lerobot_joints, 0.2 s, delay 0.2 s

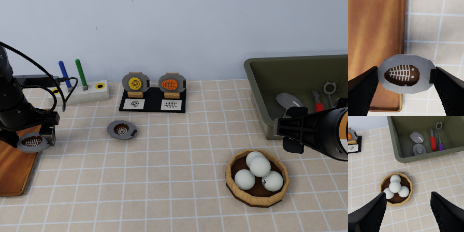R joints 48 72 -52 -40 58 76, 270 -167 219, 64 -10 -76, -17 -99 -1, 65. L joints 8 118 -83 -3 55 5, 410 337 52, 8 2 -100, 5 -100 -1, 72. Camera 10 27 525, 70 1 -71, -1 -100 -2
{"right_j1.pos": 48.1, "right_j2.pos": 72.3, "right_j3.pos": -52.0, "right_j4.pos": -40.2, "right_j5.pos": 57.7, "right_j6.pos": 76.3, "right_grip.pos": 66, "left_j1.pos": 7.8, "left_j2.pos": 117.7, "left_j3.pos": -83.0, "left_j4.pos": -2.6, "left_j5.pos": 55.4, "left_j6.pos": 4.7, "left_grip.pos": 72}

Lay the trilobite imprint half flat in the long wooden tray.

{"right_j1.pos": 48.1, "right_j2.pos": 72.3, "right_j3.pos": -52.0, "right_j4.pos": -40.2, "right_j5.pos": 57.7, "right_j6.pos": 76.3, "right_grip.pos": 66, "left_j1.pos": 17.3, "left_j2.pos": 120.5, "left_j3.pos": -86.8, "left_j4.pos": -4.5, "left_j5.pos": 55.3, "left_j6.pos": 16.2, "left_grip.pos": 56}
